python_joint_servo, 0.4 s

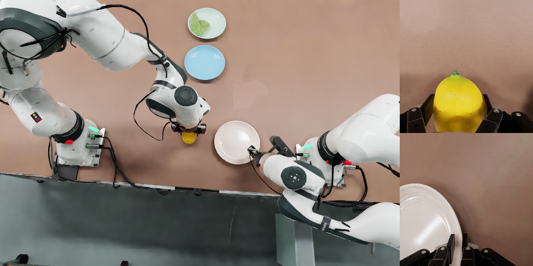R joints 47 -73 109 -166 85 128 113, -36 -239 23, 38 12 -92, -60 -72 -35, 15. L joints -46 22 -37 -139 28 154 -106, 40 46 27, 0 0 -100, 1 -100 0, 68. Camera -282 -19 1026, 31 2 -95, 8 -100 1
right.servo_j([0.812, -1.270, 1.910, -2.905, 1.489, 2.230, 1.969])
right.gripper.move(0.015)
left.servo_j([-0.800, 0.380, -0.638, -2.430, 0.491, 2.691, -1.854])
left.gripper.move(0.068)

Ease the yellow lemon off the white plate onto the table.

right.servo_j([0.822, -1.267, 1.888, -2.912, 1.468, 2.224, 1.972])
right.gripper.move(0.028)
left.gripper.move(0.088)
